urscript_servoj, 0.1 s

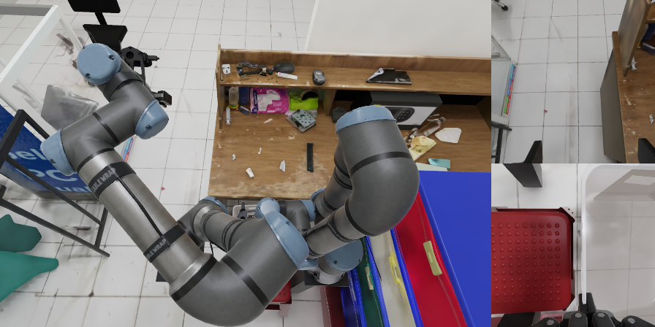R joints 4 -96 -162 -13 84 4, 142 -34 -52, 10 0 -100, 100 0 10, 3. L joints -44 -53 -109 -85 71 41, 374 336 441, 50 3 -87, 1 -100 -3, 87. Camera -191 44 1034, 52 -1 -86, 2 -100 2
servoj([0.0768, -1.6693, -2.8286, -0.2220, 1.4725, 0.0718]) # right
rq_move(246) # right
servoj([-0.7640, -0.9232, -1.9097, -1.4804, 1.2314, 0.7228]) # left
rq_move(2) # left

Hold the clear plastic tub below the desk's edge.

servoj([0.0268, -1.6974, -2.8132, -0.2033, 1.4726, 0.0228]) # right
rq_move(255) # right
